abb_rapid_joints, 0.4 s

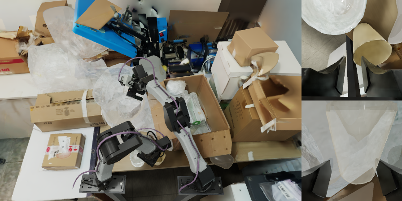R joints 31 150 135 -41 -8 -47, 532 85 220, 40 40 -82, 91 -24 33, 86. L joints -60 108 42 -23 -10 -117, 137 -9 120, 16 8 -98, 84 -54 10, 32. Camera -154 20 1149, 55 -1 -83, 1 -100 2
T_ROB_R: MoveAbsJ [30.9,150.2,134.7,-40.7,-8.0,-46.9], vmax, fine, tool0;
T_ROB_R: g_MoveTo 86.0;
T_ROB_L: MoveAbsJ [-59.9,107.8,41.8,-23.0,-10.3,-117.5], vmax, fine, tool0;
T_ROB_L: g_MoveTo 32.1;

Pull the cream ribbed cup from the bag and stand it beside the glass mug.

T_ROB_R: MoveAbsJ [28.8,125.1,116.0,-44.8,-9.3,-48.7], vmax, fine, tool0;
T_ROB_R: g_MoveTo 86.5;
T_ROB_L: MoveAbsJ [-57.1,80.0,34.6,-44.2,-10.2,-114.7], vmax, fine, tool0;
T_ROB_L: g_MoveTo 32.2;
